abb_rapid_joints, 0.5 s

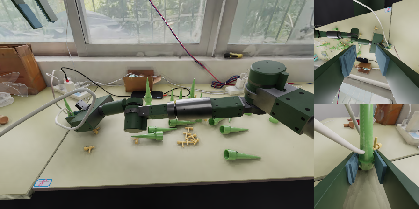R joints 2 109 -11 -66 -116 -14 -145, 575 326 20, 22 90 -37, 97 -24 0, 27. L joints -73 70 58 -63 8 -104 -21, 498 249 353, 0 -33 -94, 6 94 -33, 37. Torso joints 371. Base. Head 0 34. Camera 131 -2 377, 83 1 -56, 1 -100 -1
T_ROB_R: MoveAbsJ [1.8,109.2,-11.5,-65.8,-116.2,-13.9,-145.2], vmax, fine, tool0;
T_ROB_R: g_MoveTo 26.7;
T_ROB_L: MoveAbsJ [-73.4,70.3,57.7,-62.9,8.3,-103.6,-20.6], vmax, fine, tool0;
T_ROB_L: g_MoveTo 37.0;
Set_torso [371.0];
Set_base [0.0,0.0,0.0];
Set_head [0.0,34.5];

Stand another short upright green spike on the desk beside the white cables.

T_ROB_R: MoveAbsJ [3.3,106.7,-12.6,-67.6,-113.4,-12.4,-146.5], vmax, fine, tool0;
T_ROB_R: g_MoveTo 0.0;
T_ROB_L: g_MoveTo 36.3;
Set_head [0.0,34.3];
